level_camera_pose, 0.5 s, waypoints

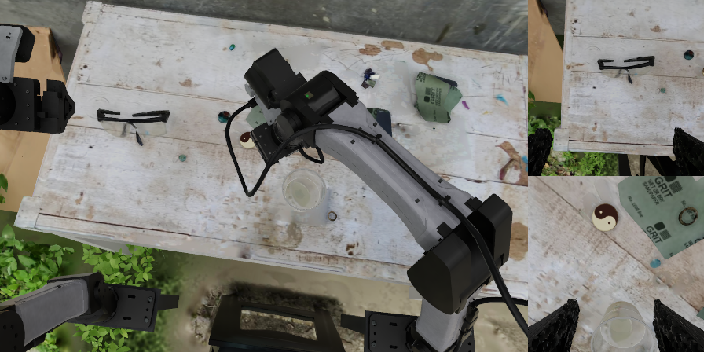R 37 671 278, -13 97 19, 86 1 51, 59. L -321 503 267, 4 89 45, 100 0 -9, 94. Camera 806, 1 95 30, 100 -1 0
R509668320487597519586501551059 L420626317504589545600500491094

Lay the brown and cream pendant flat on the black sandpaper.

R495686334494597523597500524059
